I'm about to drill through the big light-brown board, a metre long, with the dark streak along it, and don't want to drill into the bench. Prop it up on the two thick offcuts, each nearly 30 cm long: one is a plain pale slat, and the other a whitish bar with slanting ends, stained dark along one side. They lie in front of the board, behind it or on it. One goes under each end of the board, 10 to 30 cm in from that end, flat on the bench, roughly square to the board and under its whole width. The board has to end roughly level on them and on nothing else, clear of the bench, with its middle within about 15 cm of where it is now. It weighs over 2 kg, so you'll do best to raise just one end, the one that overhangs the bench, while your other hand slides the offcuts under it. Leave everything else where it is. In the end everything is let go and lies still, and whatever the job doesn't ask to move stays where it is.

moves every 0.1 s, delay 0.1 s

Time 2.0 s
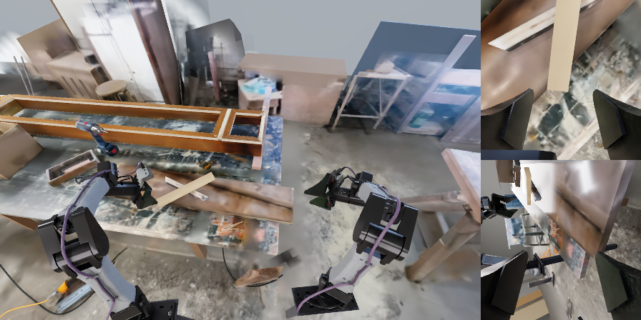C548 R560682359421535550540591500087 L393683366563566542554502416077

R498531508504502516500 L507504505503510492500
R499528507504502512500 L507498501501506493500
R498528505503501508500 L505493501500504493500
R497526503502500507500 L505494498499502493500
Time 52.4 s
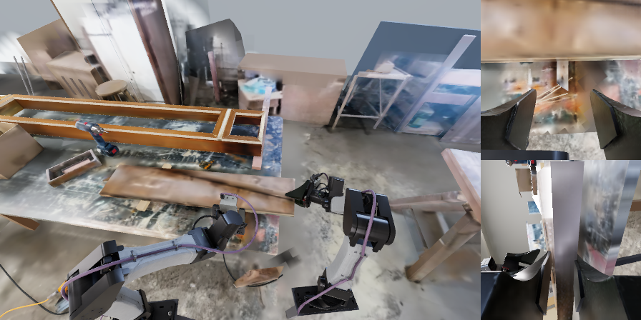C548 R541691367419526552527596494024 L481685339520551584598494480070

R501520496505500502490 L498506497499499503500
R501522495504500501490 L499505497
R500526492502500501490 L499505497
R500523492 L499505497
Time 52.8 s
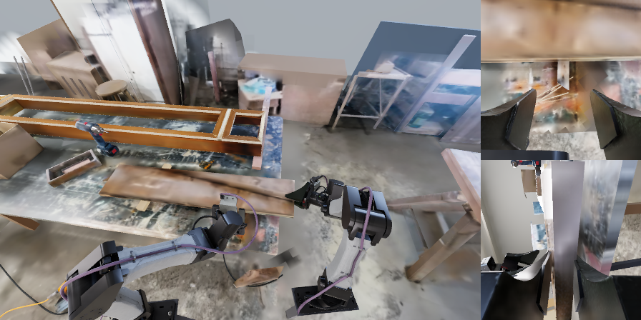C548 R541695367418522553522597495024 L481685338520551584598494481070

R500521491 L499505498
R500522491501500500490 L500504499
R499524490500500500490 L500504500
R499524490 L501503500
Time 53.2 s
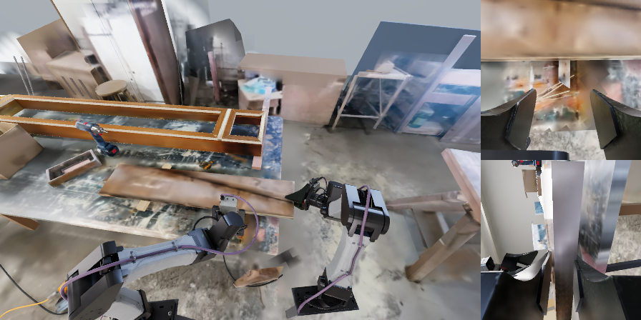C548 R541697367418520553521598495024 L480685338519552584598496481070

R499523489499500500490 L501503501
R499524488498501500490 L501502501
R499522488 L501502501
R499521489 L501502501
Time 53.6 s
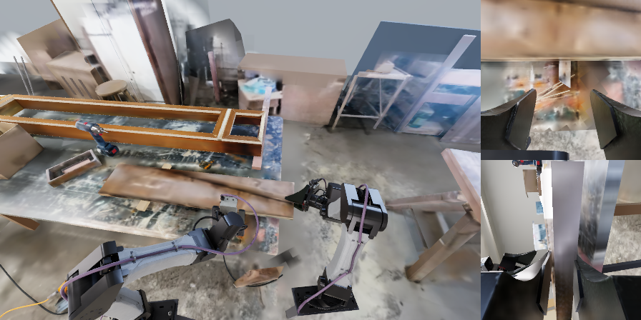C548 R541699367417520553520598495024 L480685338518552584598496481070

R499519489 L501502500
R499519490
R499519490
R499519490
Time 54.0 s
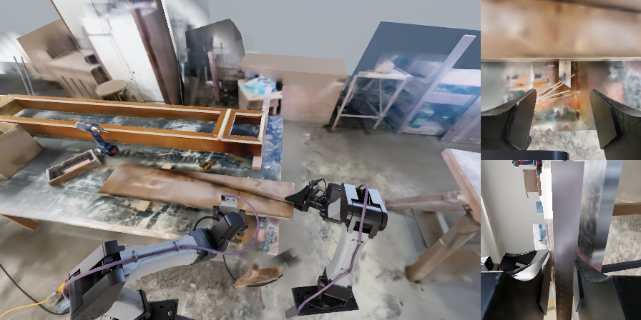C548 R541699366417519553520598495024 L480686338518552583598496481070

R499516491
R499511495
R499507497
R499506499
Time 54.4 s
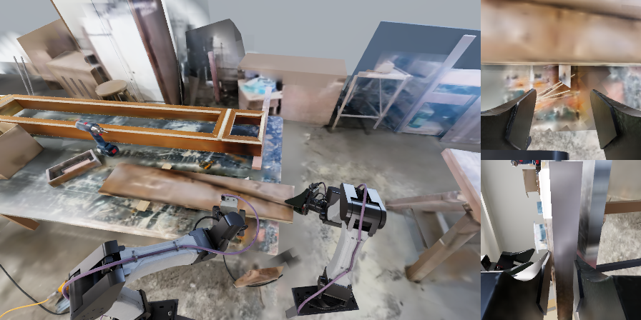C548 R541702364417519553519598494024 L480686338518552583598496481070

R500505499
R500505500
R500505500
R500504500
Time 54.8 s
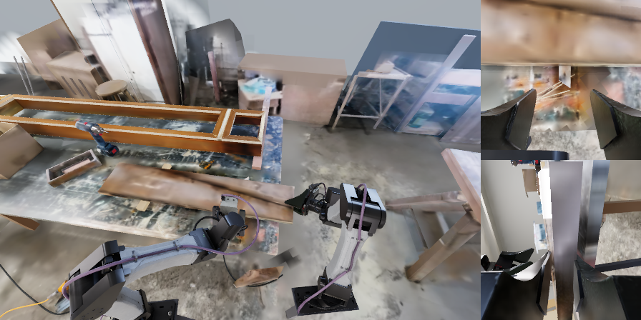C548 R541703364417519553519598494024 L480686338518552583598496481070

R501503500500500498534
R501503500500500498534
R500503500497501500529
R500501500492502503500
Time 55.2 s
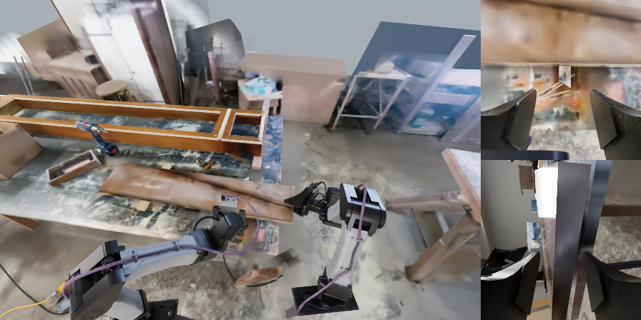C548 R541703364417519553523597501055 L480686338518552583598496481070

R500500500491502504500
R500500500491502504500
R500500501492502504500
R504503491493500503505
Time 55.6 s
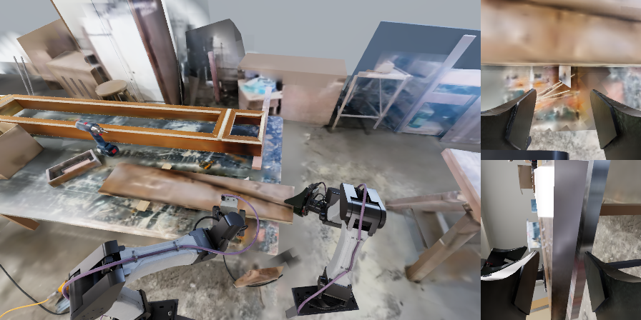C548 R541704363417520552523597499057 L480686338518552583598496481070

R508506480494497502505
R519502473497497502517
R529493470501497502514
R527487475505497502509
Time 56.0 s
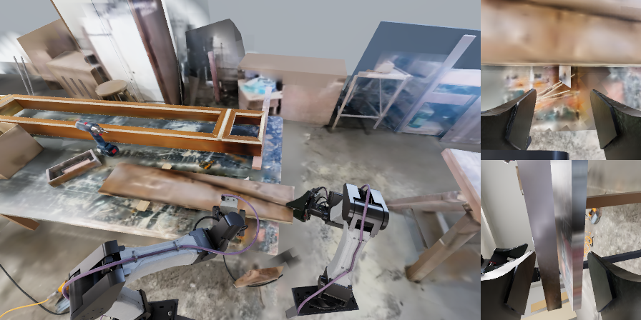C548 R545707359417524551521597490071 L480686338518552583598496481070

R528473475506497502500
R527463472504496503500
R527460479502498503500
R524462486501500504500
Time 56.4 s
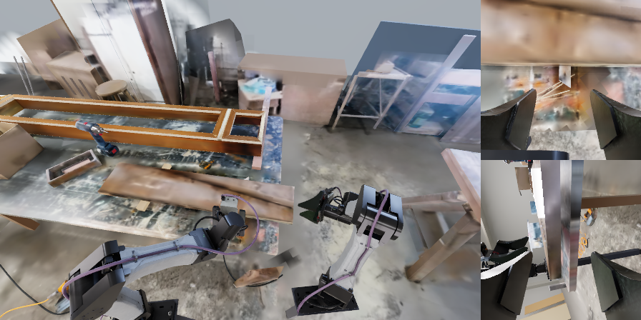C548 R557702356419524553525597494075 L480686338518552583598496481070

R510472487500499505500
R499481488500499506500
R493486490500499506500
R495488493501500505500
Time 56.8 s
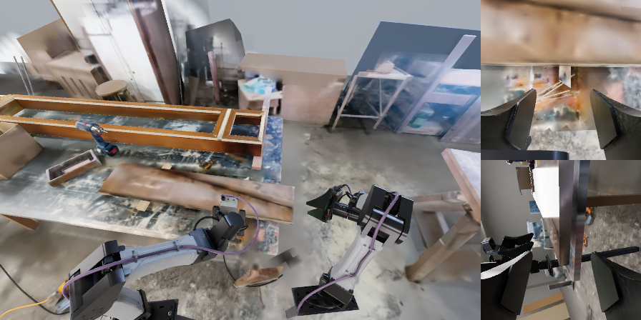C548 R563696354418525552525597494075 L480686338518552583598496481070

R497488495502500505500
R497489496502500504500
R498490497502500504500
R500492499502501503500
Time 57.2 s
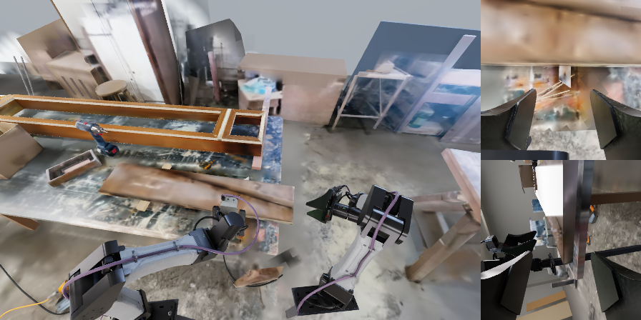C548 R562695353417523552523597494075 L480686338518552583598496481070

R501495500
R501498500
hold
hold
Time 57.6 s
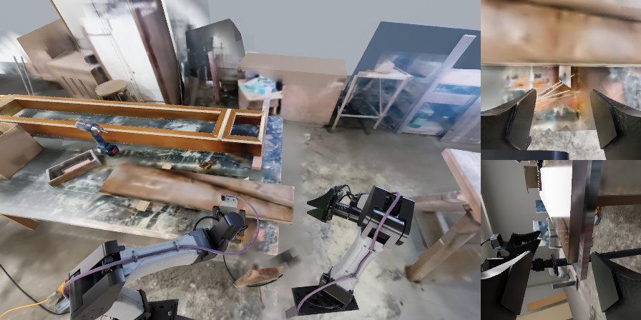C548 R562693353417520553521598495075 L480686338518552583598496481070

R499502499
R499502499
hold
hold
hold
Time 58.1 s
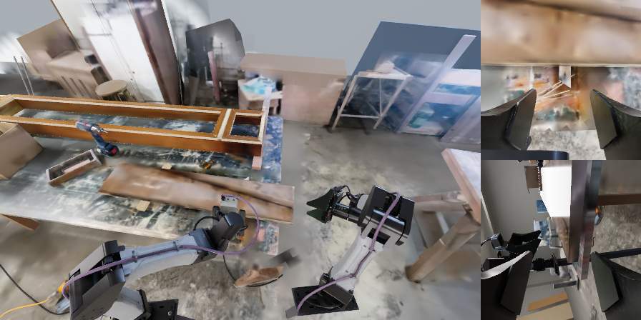C548 R561693353417520553520598495075 L480686338518552583598496481070

R501501501
hold
hold
hold
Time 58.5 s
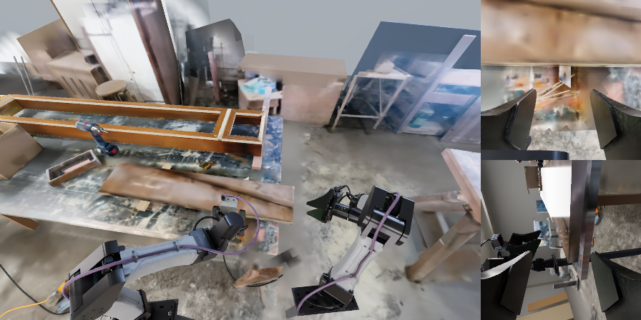C548 R561693353417520553520598495075 L480686338518552583598496481070

hold
hold
hold
hold
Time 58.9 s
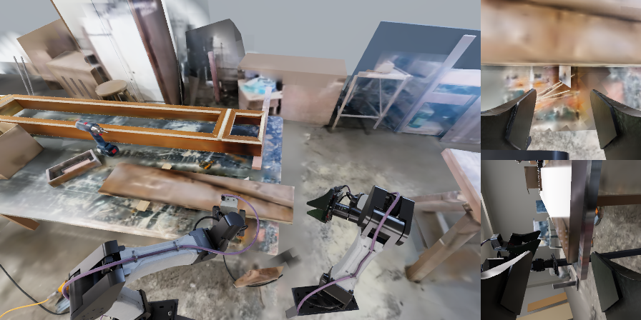C548 R561693353417520553520598495075 L480686338518552583598496481070

hold
hold
hold
hold
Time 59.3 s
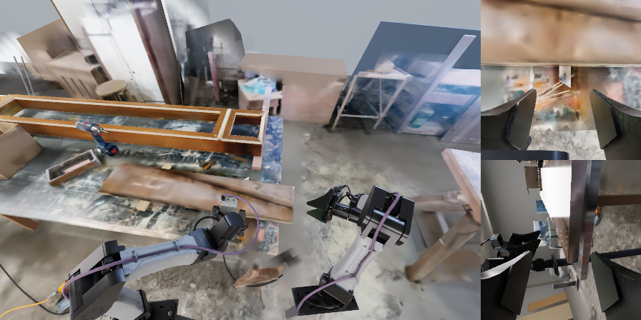C548 R561693353417520553520598495075 L480686338518552583598496481070

hold
hold
hold
hold
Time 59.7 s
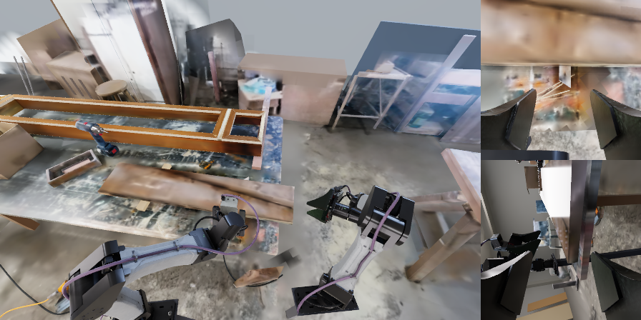C548 R561693353417520553520598495075 L480686338518552583598496481070

done
